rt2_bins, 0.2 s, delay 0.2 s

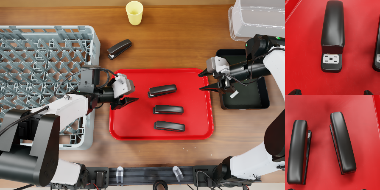R 306 -178 169, -1 79 -62, 100 0 -2, 48. L 298 61 78, 19 -84 -50, -97 -24 4, 47. Camera 64 30 785, 31 0 -95, -2 -100 0

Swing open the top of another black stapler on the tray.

0 128 128 128 129 128 128 124 129 121 120 129 129 128 124
